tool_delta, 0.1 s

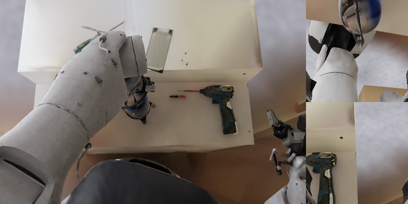R 408 719 147, 3 28 96, 100 1 -4, 120. L -65 686 188, 0 100 0, 98 0 22, 120. Camera 984, 0 97 23, 100 0 0

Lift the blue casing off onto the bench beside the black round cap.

L498504517500500498459
